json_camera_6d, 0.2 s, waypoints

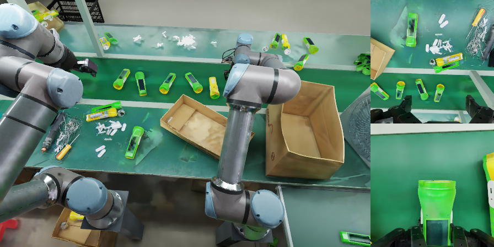R 297 -250 1288, -2 57 82, -99 -11 5, 40. L -374 -180 747, 1 13 99, -100 -4 1, 88. Camera 936, 1 -57 -82
{"right": {"position": [0.297, -0.250, 1.288], "rotation": [-0.116, 0.815, -0.567, -0.993, -0.106, 0.052], "gripper": 0.040}, "left": {"position": [-0.374, -0.180, 0.747], "rotation": [-0.037, 0.991, -0.128, -0.999, -0.036, 0.011], "gripper": 0.088}}

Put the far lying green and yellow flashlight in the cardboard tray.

{"right": {"position": [0.297, -0.263, 1.271], "rotation": [-0.117, 0.817, -0.564, -0.993, -0.106, 0.053], "gripper": 0.000}, "left": {"position": [-0.374, -0.180, 0.747], "rotation": [-0.037, 0.991, -0.128, -0.999, -0.036, 0.011], "gripper": 0.088}}
